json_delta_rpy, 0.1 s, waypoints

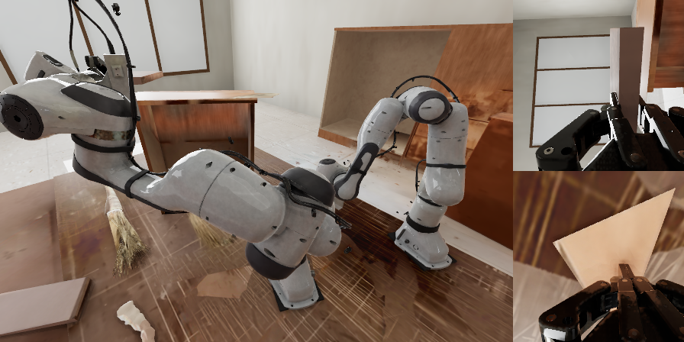R 218 74 15, -6 4 -100, -78 62 7, 0. L 216 799 722, 99 -12 0, 0 0 -100, 21. Camera -522 578 823, 83 -21 -51, -25 -97 0

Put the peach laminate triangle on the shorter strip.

{"right": {"position": {"x": 6.7, "y": -16.0, "z": 0.1}, "rotation": {"roll": -0.1, "pitch": -0.2, "yaw": 0.9}}, "left": {"position": {"x": -0.2, "y": 0.4, "z": 0.5}, "rotation": {"roll": 0.0, "pitch": 0.1, "yaw": 0.4}, "grip": 0.00}}
